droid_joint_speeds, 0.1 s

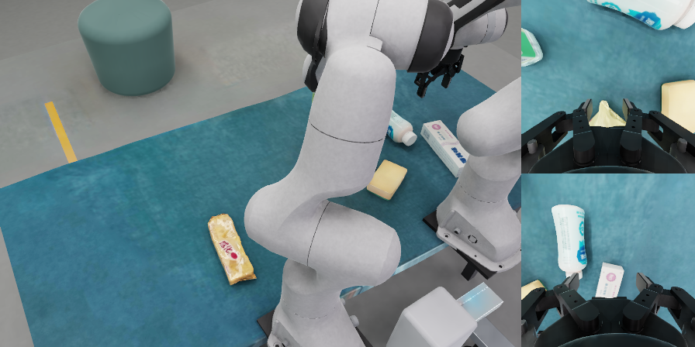R joints -12 -20 -18 -163 -10 143 -63, 312 -417 151, -1 0 -100, -6 -100 0, 85. L joints -58 19 9 -128 -7 146 -14, 361 -160 80, -1 -1 -100, -96 -27 1, 45. Camera -314 567 955, 57 -37 -74, -54 -84 0

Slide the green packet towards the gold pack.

[0.00, 0.00, 0.00, 0.00, 0.00, 0.00, 0.00, 0.00, 0.04, 0.08, -0.01, -0.20, -0.05, 0.28, 0.09, 0.46]
